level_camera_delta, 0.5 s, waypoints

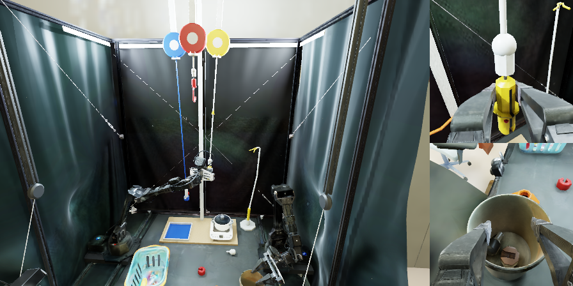R 197 879 755, -92 34 -18, -20 -1 98, 49. L -28 508 1166, 48 -2 88, 88 3 -48, 20. Camera 1026, 0 28 96, 100 -1 0

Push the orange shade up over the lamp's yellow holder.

R473457492491494508509 L500500500500500500480
